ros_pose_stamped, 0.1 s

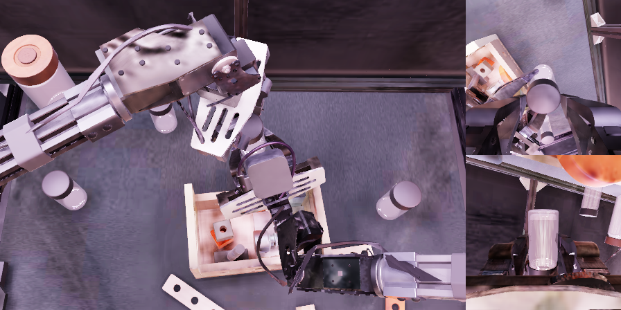R 257 -20 148, 93 30 -21, -33 93 -15, 36. L 254 -15 196, 9 -14 -99, 92 -37 14, 43. Camera -6 5 752, 36 0 -93, 0 -100 0
right_pose: {position: {x: 0.2571, y: -0.0198, z: 0.1482}, orientation: {x: -0.180, y: 0.758, z: 0.049, w: 0.625}}
right_gripper: {position: 0.0356}
left_pose: {position: {x: 0.2541, y: -0.0152, z: 0.1957}, orientation: {x: 0.827, y: 0.555, z: -0.001, w: 0.086}}
left_gripper: {position: 0.0432}

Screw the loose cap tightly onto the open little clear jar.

right_pose: {position: {x: 0.2554, y: -0.0189, z: 0.1491}, orientation: {x: -0.181, y: 0.757, z: 0.050, w: 0.626}}
right_gripper: {position: 0.0000}
left_pose: {position: {x: 0.2552, y: -0.0172, z: 0.1837}, orientation: {x: 0.836, y: 0.543, z: 0.000, w: 0.080}}
left_gripper: {position: 0.0383}
